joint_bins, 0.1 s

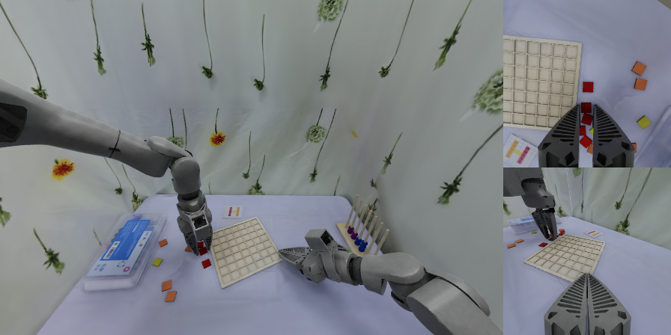R joints -101 -32 0 -140 10 -45 31, 272 -74 26, 57 59 -57, 72 -69 0, 0. L joints -42 46 140 -109 -2 -5 -54, 300 203 19, 0 0 -100, -50 87 0, 31. Base. Camera -118 25 590, 86 0 -50, 0 -100 -1

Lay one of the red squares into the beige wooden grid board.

128 128 128 128 128 128 128 0 129 128 128 128 128 128 128 67 128 128 128
